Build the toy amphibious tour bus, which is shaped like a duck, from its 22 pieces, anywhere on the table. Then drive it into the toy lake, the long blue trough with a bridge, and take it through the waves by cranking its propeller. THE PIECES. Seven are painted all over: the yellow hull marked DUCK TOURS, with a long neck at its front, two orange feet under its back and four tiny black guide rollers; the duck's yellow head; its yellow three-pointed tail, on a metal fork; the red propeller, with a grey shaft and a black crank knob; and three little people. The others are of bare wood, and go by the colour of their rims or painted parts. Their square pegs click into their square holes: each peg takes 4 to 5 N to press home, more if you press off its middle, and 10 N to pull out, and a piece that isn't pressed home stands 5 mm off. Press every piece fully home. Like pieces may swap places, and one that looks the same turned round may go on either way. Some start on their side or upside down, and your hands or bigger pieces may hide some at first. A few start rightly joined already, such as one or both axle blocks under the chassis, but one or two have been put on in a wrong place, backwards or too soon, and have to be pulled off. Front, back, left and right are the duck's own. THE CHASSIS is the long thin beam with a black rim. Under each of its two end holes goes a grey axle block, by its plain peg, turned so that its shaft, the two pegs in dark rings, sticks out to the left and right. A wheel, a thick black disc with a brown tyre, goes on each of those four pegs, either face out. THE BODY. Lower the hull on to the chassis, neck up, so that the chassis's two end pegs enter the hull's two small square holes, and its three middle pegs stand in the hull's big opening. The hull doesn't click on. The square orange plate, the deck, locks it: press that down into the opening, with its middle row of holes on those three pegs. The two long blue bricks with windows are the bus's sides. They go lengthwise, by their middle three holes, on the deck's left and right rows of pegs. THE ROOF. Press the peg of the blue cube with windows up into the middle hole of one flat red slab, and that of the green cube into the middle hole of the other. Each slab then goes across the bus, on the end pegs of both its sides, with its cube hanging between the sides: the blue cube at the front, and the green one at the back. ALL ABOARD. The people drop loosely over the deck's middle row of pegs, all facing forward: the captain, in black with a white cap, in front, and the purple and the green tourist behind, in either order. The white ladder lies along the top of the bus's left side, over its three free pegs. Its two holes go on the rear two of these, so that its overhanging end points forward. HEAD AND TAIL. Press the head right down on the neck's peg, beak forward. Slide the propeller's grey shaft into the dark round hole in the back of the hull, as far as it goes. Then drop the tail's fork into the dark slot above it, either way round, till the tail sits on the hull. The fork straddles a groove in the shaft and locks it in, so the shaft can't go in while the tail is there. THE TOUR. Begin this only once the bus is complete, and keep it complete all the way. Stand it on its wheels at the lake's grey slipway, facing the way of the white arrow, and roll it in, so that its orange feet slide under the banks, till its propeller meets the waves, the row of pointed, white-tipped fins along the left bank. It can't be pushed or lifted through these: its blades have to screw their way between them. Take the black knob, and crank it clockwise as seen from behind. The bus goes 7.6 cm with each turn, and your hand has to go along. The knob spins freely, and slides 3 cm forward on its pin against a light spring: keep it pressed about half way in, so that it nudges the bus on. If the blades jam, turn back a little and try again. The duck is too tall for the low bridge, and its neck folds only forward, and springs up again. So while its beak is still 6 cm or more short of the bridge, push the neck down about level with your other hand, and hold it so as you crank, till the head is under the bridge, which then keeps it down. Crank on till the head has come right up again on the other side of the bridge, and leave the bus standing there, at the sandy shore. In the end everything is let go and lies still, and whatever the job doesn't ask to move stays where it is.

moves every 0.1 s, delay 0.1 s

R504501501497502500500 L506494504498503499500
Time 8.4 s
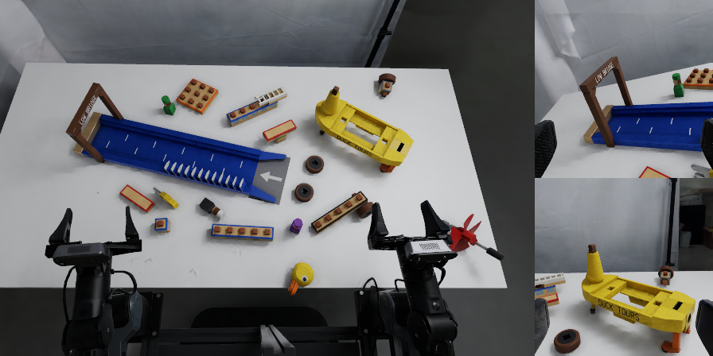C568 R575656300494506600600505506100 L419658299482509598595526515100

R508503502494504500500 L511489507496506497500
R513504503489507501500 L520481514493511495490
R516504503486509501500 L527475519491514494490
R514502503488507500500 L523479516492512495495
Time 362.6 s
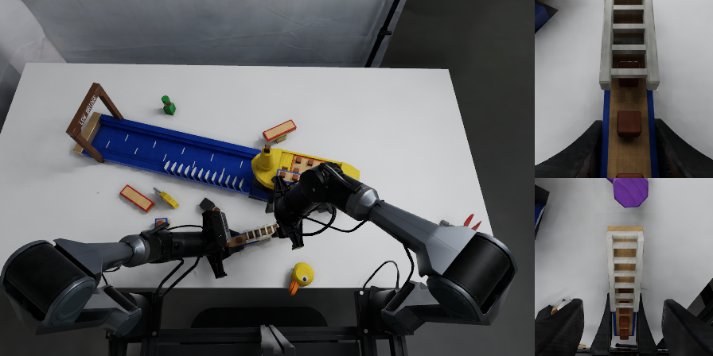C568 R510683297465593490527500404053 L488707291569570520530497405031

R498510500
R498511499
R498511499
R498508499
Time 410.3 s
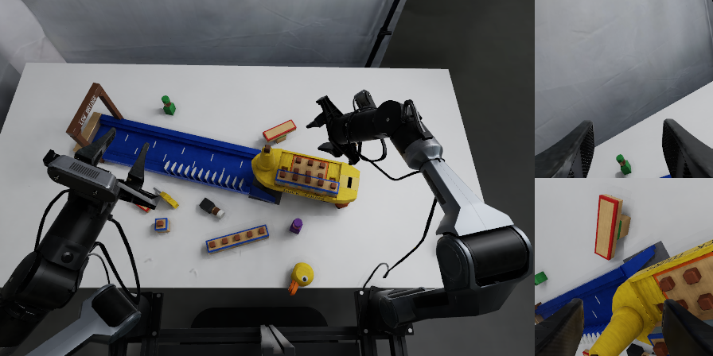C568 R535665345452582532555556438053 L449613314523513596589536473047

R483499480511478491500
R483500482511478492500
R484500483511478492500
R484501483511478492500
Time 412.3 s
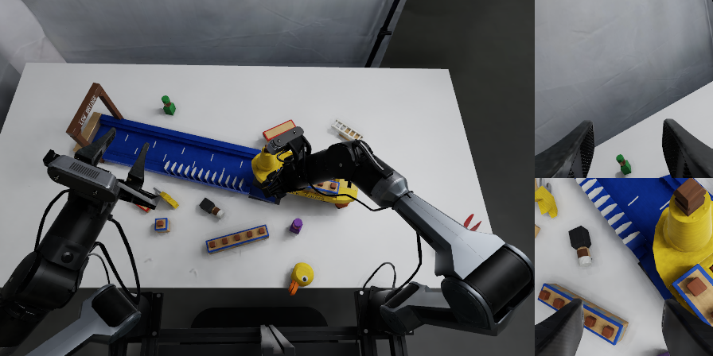C568 R509667318450585514571532562053 L449613314523513596589536473047

R486522486508476492500
R486522485508476493500
R486522485508476493500
R487523485507476493500
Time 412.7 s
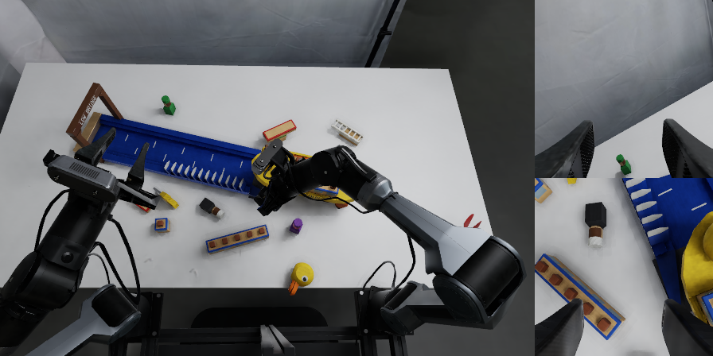C568 R504671313452587508554522581053 L449613314523513596589536473047

R487524486507476493500
R487524485507476493500
R487524485507476494500
R487523485507476494500
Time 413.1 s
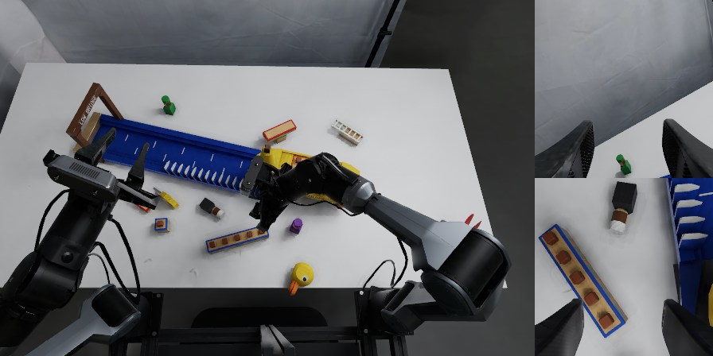C568 R500677308456590502532514594053 L449613314523513596589536473047

R488522486507477494500
R490520488506479495500
R491517491506483496500
R494513496504489498500
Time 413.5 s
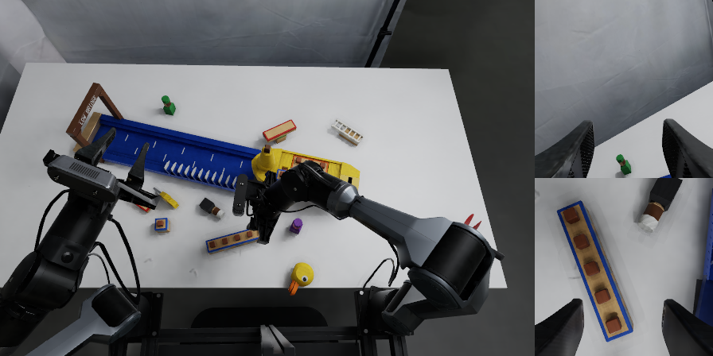C568 R496682303460592497509507599053 L449613314523513596589536473047

R494511497503491498500
R495511496503491498500
R495512495503491498500
R495512495503491498500
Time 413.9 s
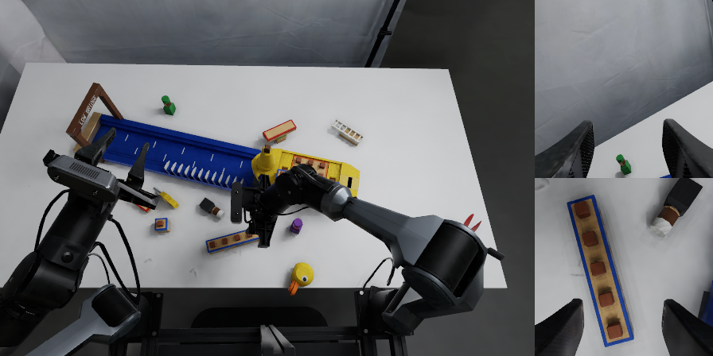C568 R494684301462592495499505600053 L449613314523513596589536473047

R495512495503491497500
R495512495502491497500
R497510497502494498500
R498508498501496498500
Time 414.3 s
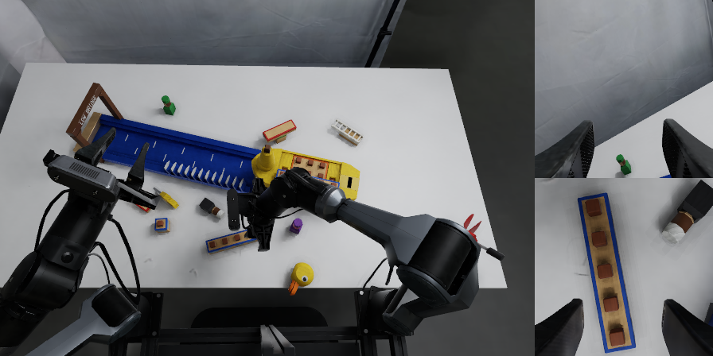C568 R493686300463593494490503600053 L449613314523513596589536473047

R499507499
R499506499
R500506500
R499506499
R500506499
R500506499
R500506499
R500506499
R500506500
R500505500
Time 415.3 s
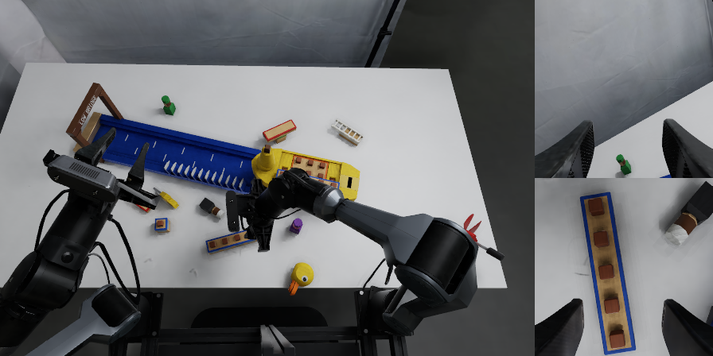C568 R493686300464593494489502599053 L449613314523513596589536473047

R499503500
R499502500
R499502500
R499502500
R499502500
R499502500
R499502501
R500502501
hold
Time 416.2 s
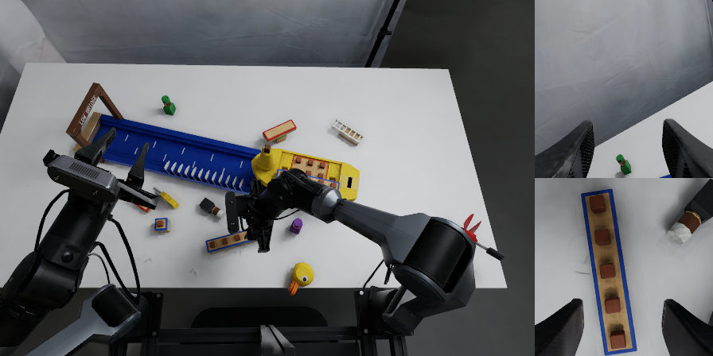C568 R493687299465593493488503599053 L449613314523513596589536473047

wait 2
R498504498501497500500
R497506496502494499500
R496507494502492499500
R496508493502492499500
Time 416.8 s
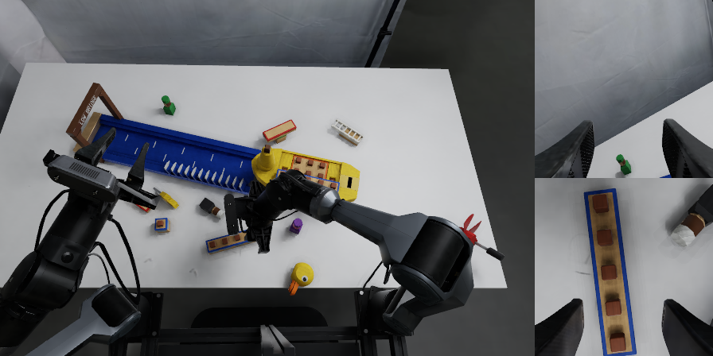C568 R492688299466594493484502599053 L449613314523513596589536473047

R497505496502494499500
R497505496501494499500
R498506495501493499500
R498505496501494500500
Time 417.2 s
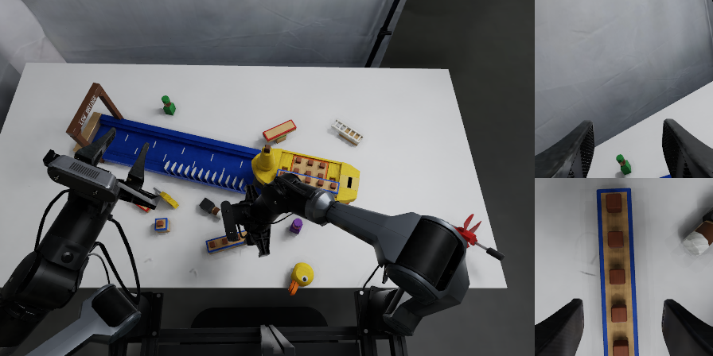C568 R491690297467594492477500597053 L449613314523513596589536473047

R498503497501497500500
R499501498
hold
hold
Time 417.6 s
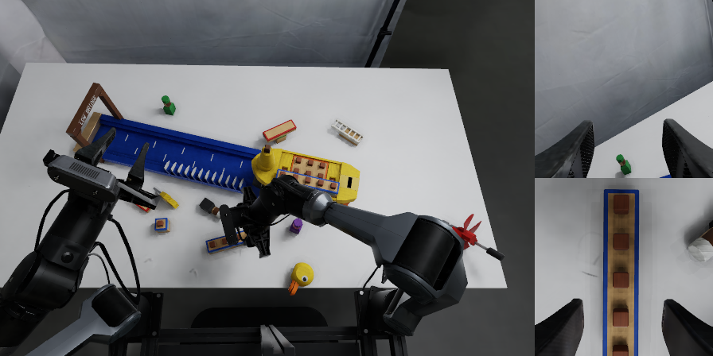C568 R491691296468594492472499596053 L449613314523513596589536473047

hold
hold
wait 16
R498505500
R497510499
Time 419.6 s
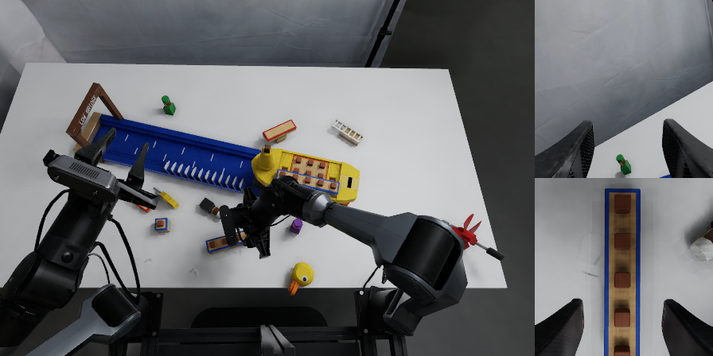C568 R491691296468594492473499596053 L449613314523513596589536473047

R494518498
R492524497
R491524497
R492523497
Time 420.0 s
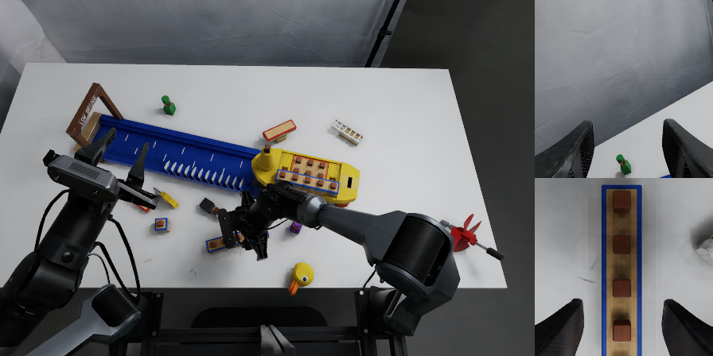C568 R490696296468594492473499596053 L449613314523513596589536473047

R493518498
R494514498
R495510498
R497508498
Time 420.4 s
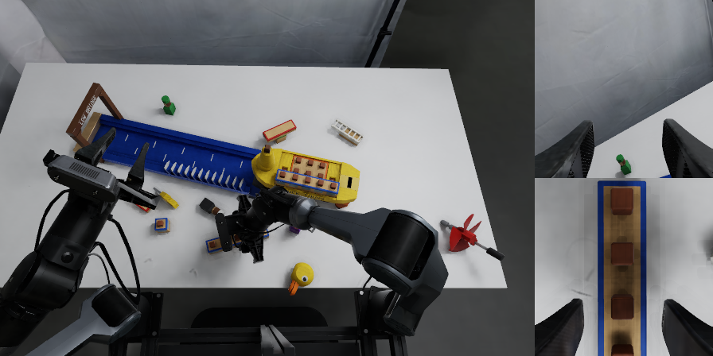C568 R487702295468594492473499596053 L449613314523513596589536473047

R498505499
R499503499
R499502499
R499502499
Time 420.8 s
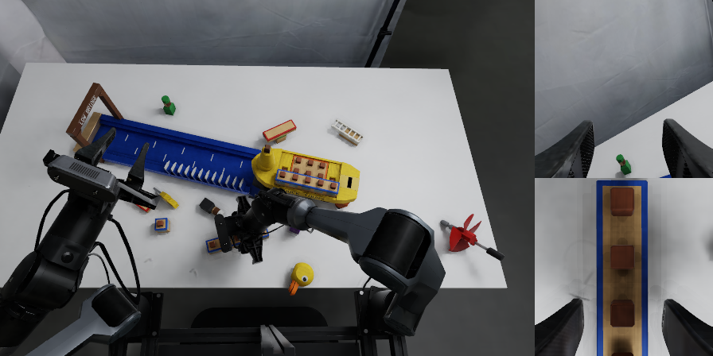C568 R487703295468594492473499596053 L449613314523513596589536473047

R499502499
hold
R500501500500499500460
R500500500500500500460
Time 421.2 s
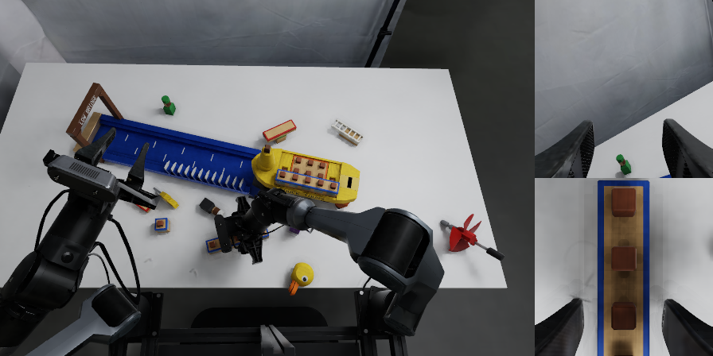C568 R487704295468594492473499596046 L449613314523513596589536473047

R500500500500500500461
R500499500500500499470
R500499500500500500470
R500499500500500500470
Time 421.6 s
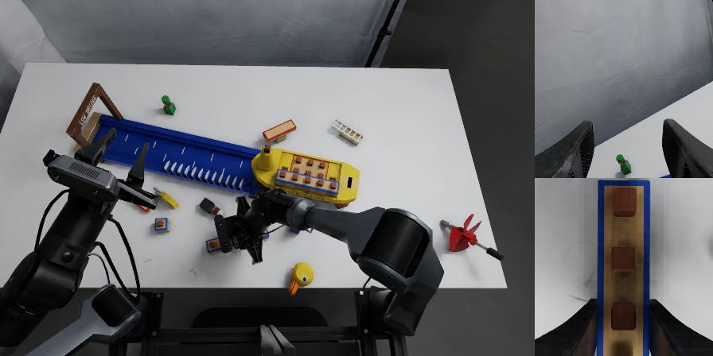C568 R487704295468594492473499596031 L449613314523513596589536473047

R500494500
R500489500
R500480500
R500471500
R499471501
R499476501
R500484500
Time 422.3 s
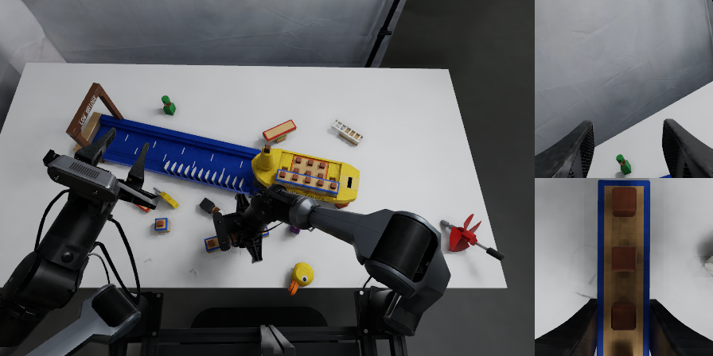C568 R487699295468594492472499596031 L449613314523513596589536473047

R500488500
R500490501
R500491501
R500491501
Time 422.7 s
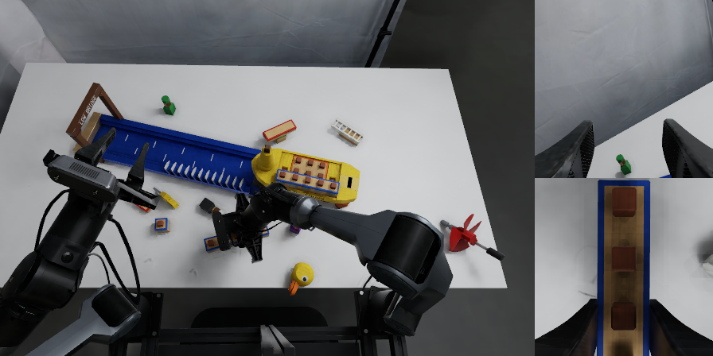C568 R487697294468594491472500596031 L449613314523513596589536473047

R500491501
R500491501
R500491501
R500491501
R499493501
R499496501
R500498501
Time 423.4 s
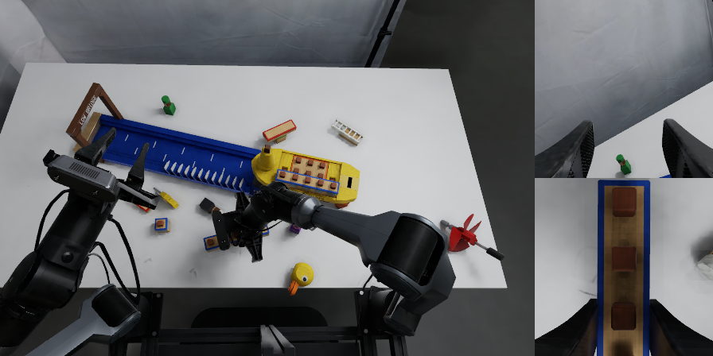C568 R487696295468594492472499596031 L449613314523513596589536473047

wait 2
R500488505501502502490
R500478510503504505490
R501461516506506510490
R502450521507508513490
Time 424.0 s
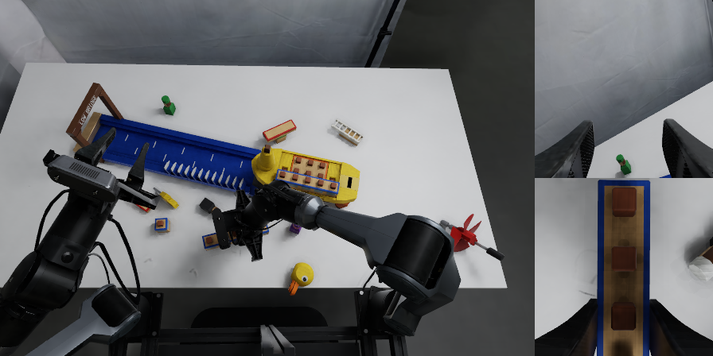C568 R486691296465593494474496596031 L449613314523513596589536473047

R507442524508510514490
R511439525509512515490
R515438525509512515490
R519439525510512515490
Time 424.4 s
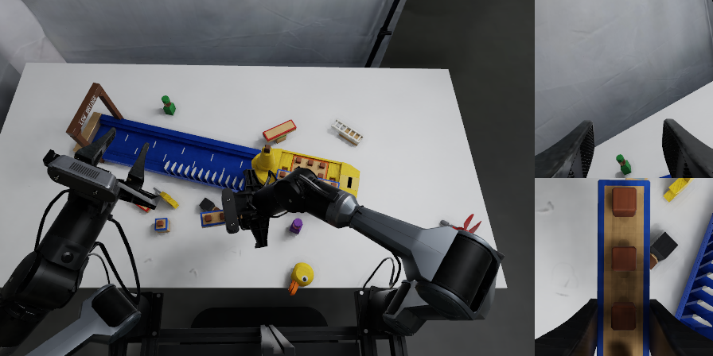C568 R489671303450586507485483597031 L449613314523513596589536473047

R523441526510513514490
R526441526510513513490
R531444526511514512490
R535444527511514511490
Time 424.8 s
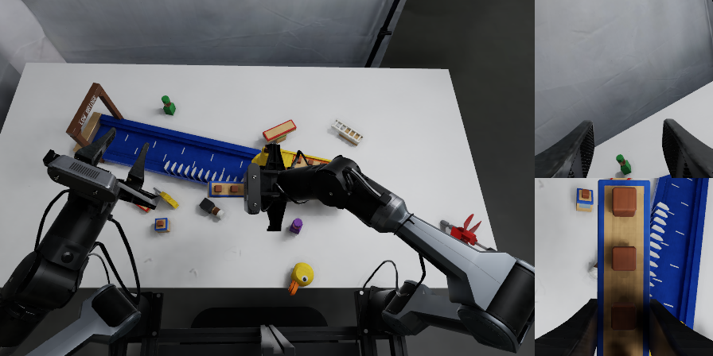C568 R496651310440576524501471596031 L449613314523513596589536473047

R540448528511514510490
R544452530511515508490
R542464529510514504490
R539473527508512501490
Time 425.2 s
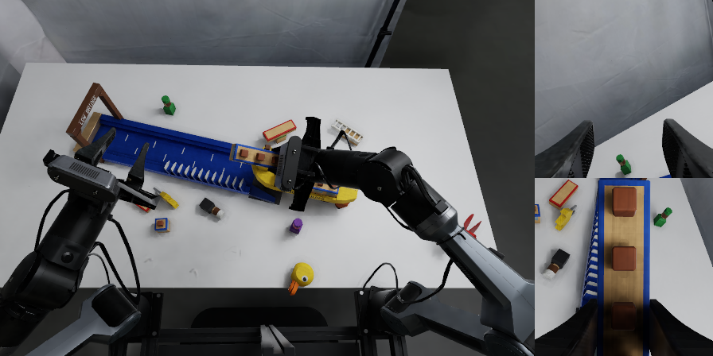C568 R508636318437566540518462591031 L449613314523513596589536473047

R537480526506511500490
R536492527502511497490
R535501529500510495490
R533507529499509494490
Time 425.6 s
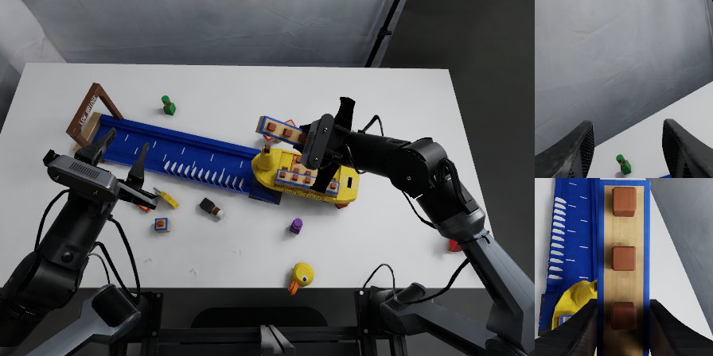C568 R522629327444564553531456585031 L449613314523513596589536473047

R527520529495507493490
R523529529492505492490
R521535528489504491490
R517539524488502491490
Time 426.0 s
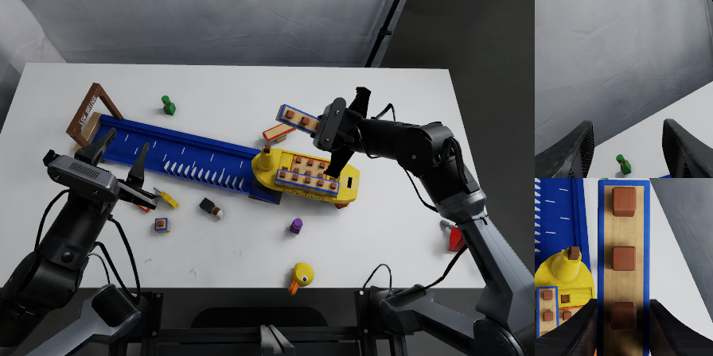C568 R530634335453571553535459585031 L449613314523513596589536473047

R513542520487500492490
R511544517486499493490
R508546514485498493490
R505547510485498494490
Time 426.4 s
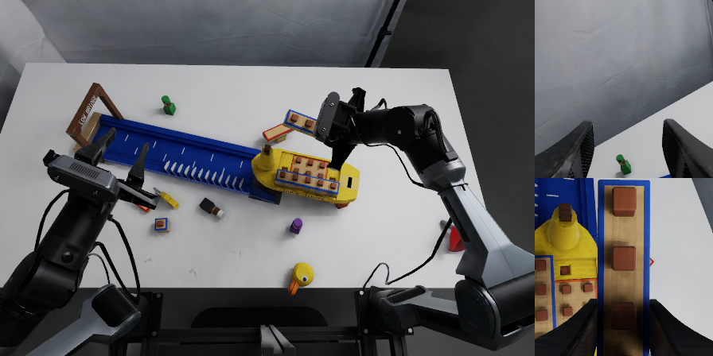C568 R534647341461582542532470590031 L449613314523513596589536473047

R503546508485497495490
R503546505485497495490
R502545502485496496490
R500541500486497497490
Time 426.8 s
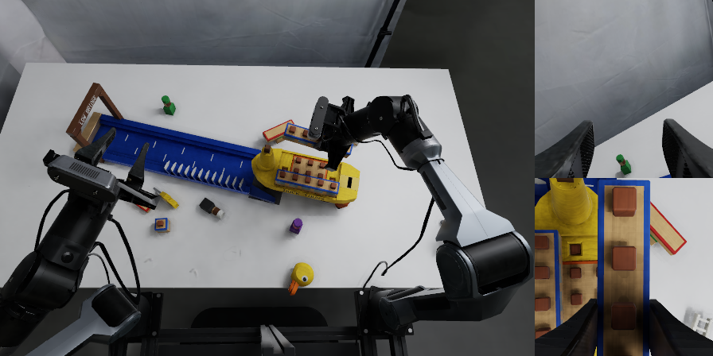C568 R535660343465589528528482594031 L449613314523513596589536473047

R500530500490497498490
R500524500493498499490
R499522500494498500490
R499522500495499500490
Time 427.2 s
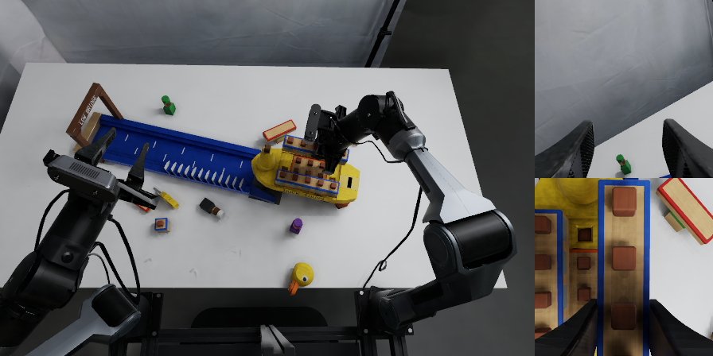C568 R535671342468594515524493597031 L449613314523513596589536473047

R499521499495499500490
R499518499495499500490
R499516500496500501490
R499515500497500501490
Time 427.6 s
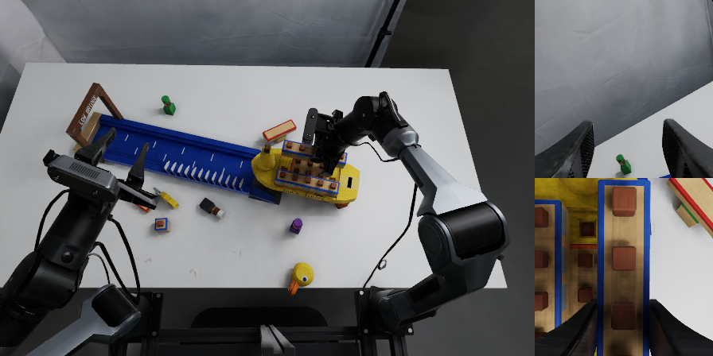C568 R535676342469595510523497597031 L449613314523513596589536473047

R500514500
R500515501
R500515502
R500512502
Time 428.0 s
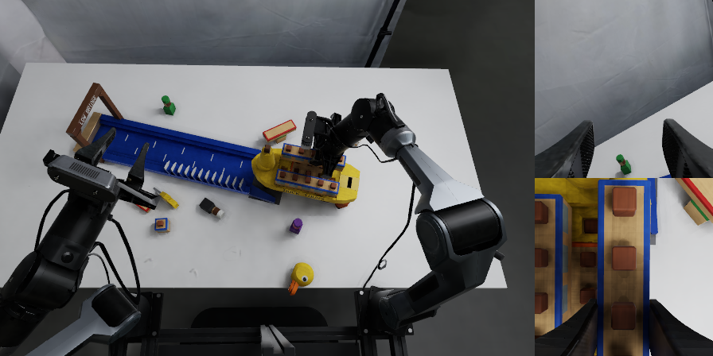C568 R535679341469595508522499598031 L449613314523513596589536473047

R500509502
R500508502
R500507502
R500507502
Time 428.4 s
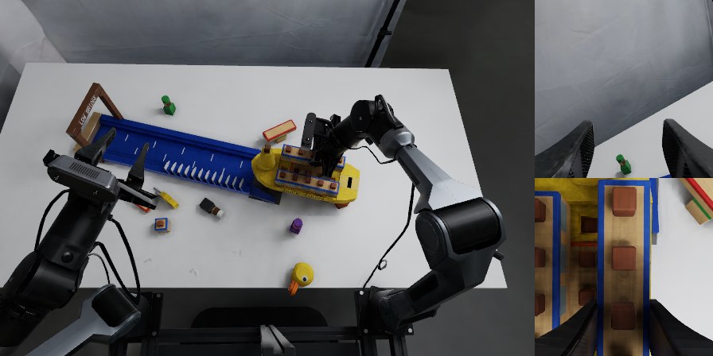C568 R535680341469595508522499598031 L449613314523513596589536473047

R500506502
R500506502
R500506502
R500507502
R500507502
R500505502
R500504502
R500504502
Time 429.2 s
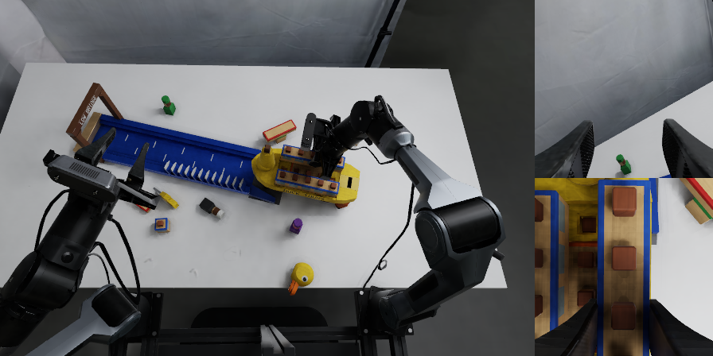C568 R535681342469595508522499597031 L449613314523513596589536473047

R500504502
R500504502
R500503502
hold
hold
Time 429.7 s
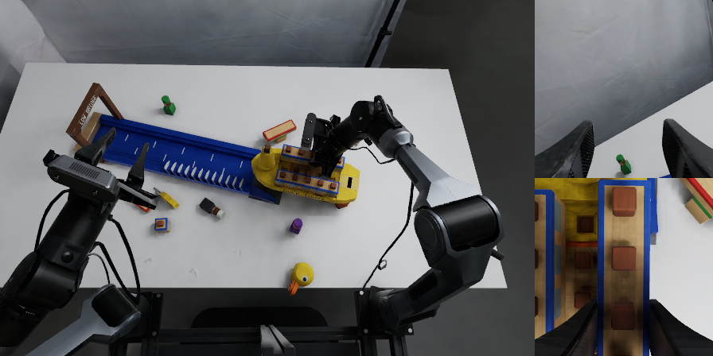C568 R535681342468594508523499597031 L449613314523513596589536473047

hold
hold
R500497499
R500494499
R500495499
R500496499499500500490
R500498500
R500500500
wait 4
R500496498
R500493499
R499495499
R500497499
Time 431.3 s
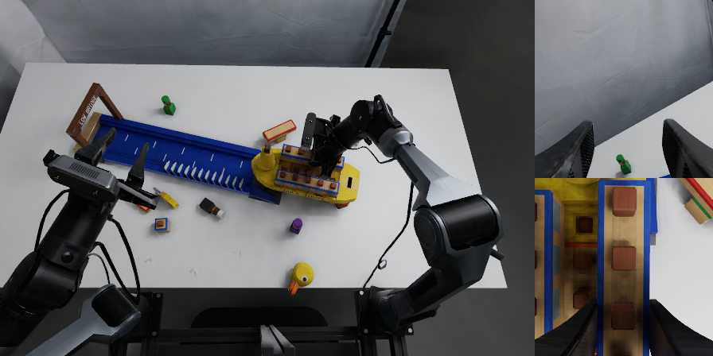C568 R535681342468594508523500597031 L449613314523513596589536473047

R500500499
R500501499499500500490
hold
hold
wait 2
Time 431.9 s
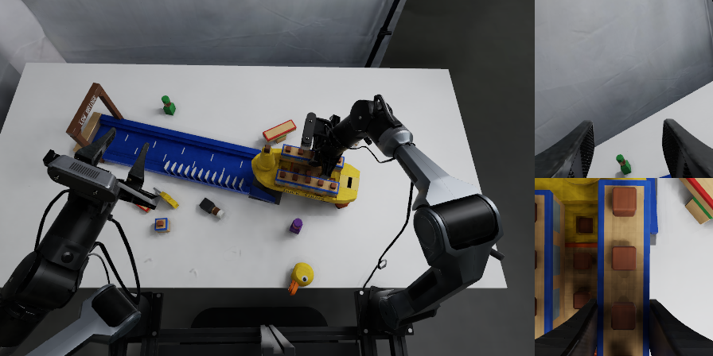C568 R535682342468594507523500597031 L449613314523513596589536473047

hold
R500501499
R500501499500500501490
R500503499
R500504499
R500505499
R500505500
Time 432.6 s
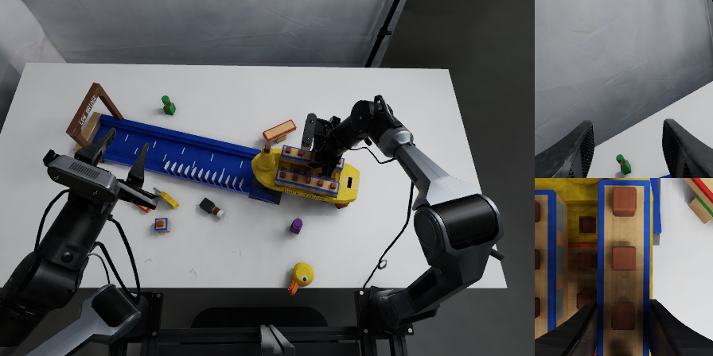C568 R535682341467594506523502597031 L449613314523513596589536473047

R500505500
R500506501
R500505502
R500506502
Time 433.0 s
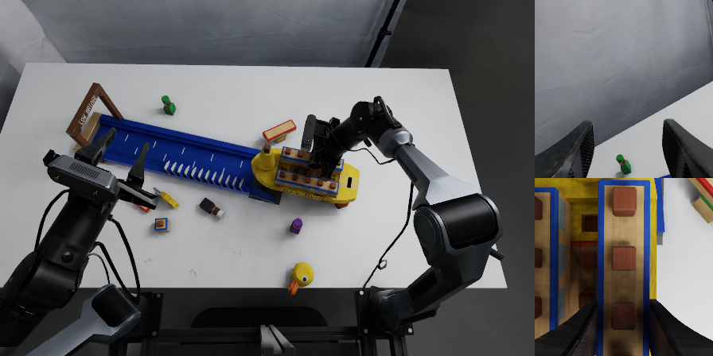C568 R535683341467594506523502597031 L449613314523513596589536473047

R501506502
R501506502
R501506501
R500506499
R499506500
R498506502
R500506503
R502506504
R503506503
R503505501
R501506500
R499506499
R500506500
R500506502
R504515498498498497490
R506524495496498496490
R508530492494497494490
R510536488493496493490
R512542485490496492490
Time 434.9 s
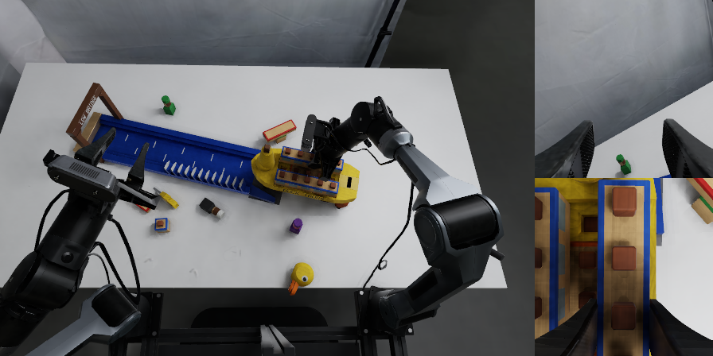C568 R535683341467594506523502597031 L449613314523513596589536473047

R515548480488495491490
R517551477486494490490
R518553475485494489490
R518552475486494489490
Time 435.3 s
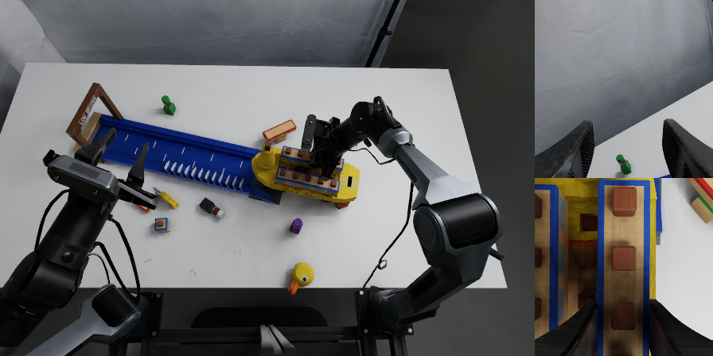C568 R535683342467594506522501597031 L449613314523513596589536473047

R518551475486494489490
R518551475486494489490
R518551475486494489490
R511535485492496493490
R504518494497498497490
R505520493497498497490
R506526491495498496490
R507527489494498496490
R506527490494498496490
R506527490495498496490
R507527490494498495490
R507527490494498495490
R506527490495498496490
R506527489494498496490
R504521492496498497490
R502514496498499498490
R501512496499499499490
R500508498500500500490
R500506499
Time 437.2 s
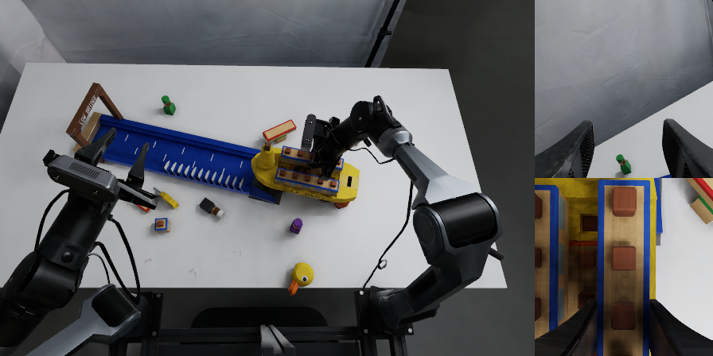C568 R535683342467594506522502597031 L449613314523513596589536473047

R501504500
R502498501
R502493502501500498490
R503492503
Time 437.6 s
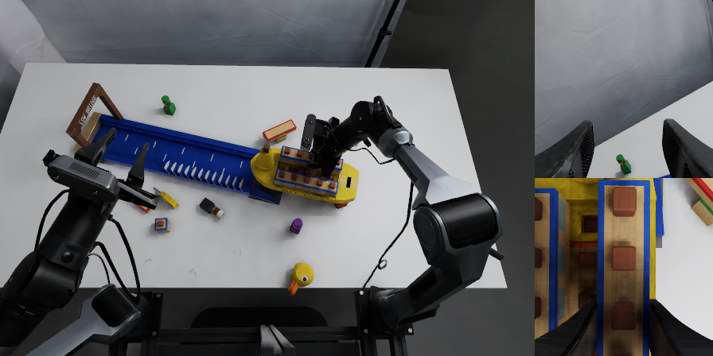C568 R534682342466594506523502597031 L449613314523513596589536473047

R502491503
R502494501
R502496501
R502497500
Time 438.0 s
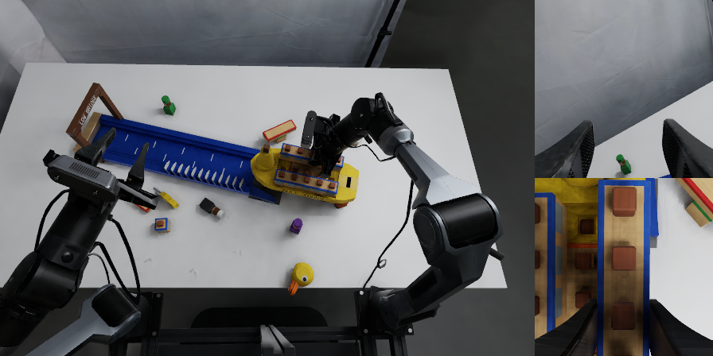C568 R534681342467594506523502597031 L449613314523513596589536473047

R502497501
R502497501
R502497501
R502497501
R502497501
R501498501
R501498500
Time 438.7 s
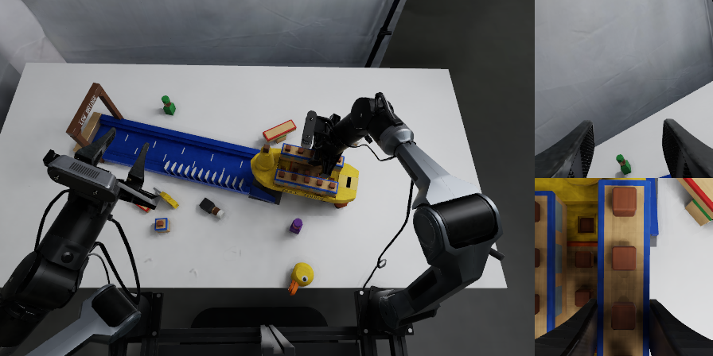C568 R535681342467594506523502597031 L449613314523513596589536473047

R501498500
R501498500
R501498500
R501498500
R500498500
R500498500
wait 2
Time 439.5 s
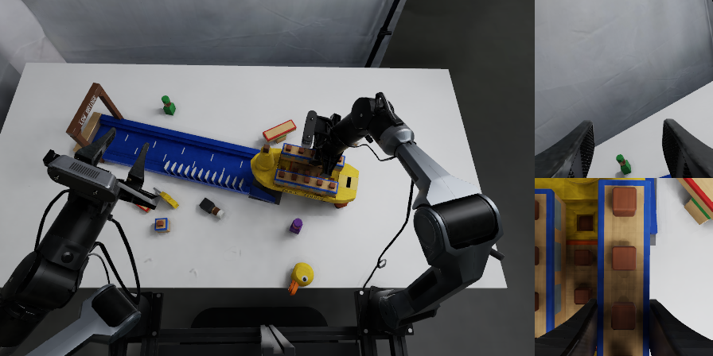C568 R535680342468594507523501597031 L449613314523513596589536473047

hold
R498497499
R497496498
R497499498
R496504498
R497505498
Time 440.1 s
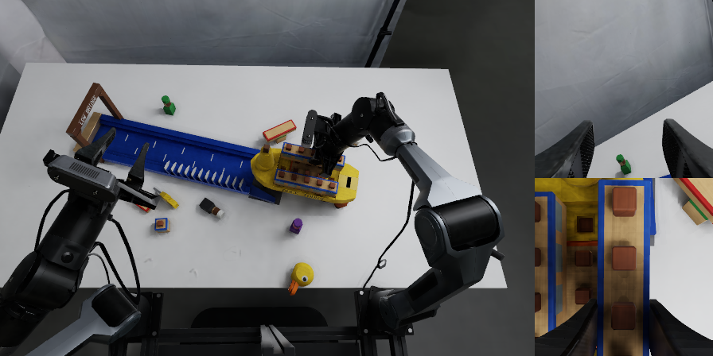C568 R535680342468594507523501597031 L449613314523513596589536473047

R498506498
R498506500
R498505501
R498504501
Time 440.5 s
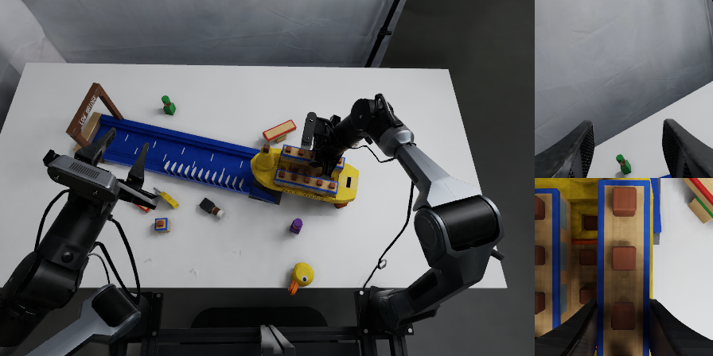C568 R535681341468595506523501597031 L449613314523513596589536473047

R498504501
R498504501
R498503501
R498503501
R498503501
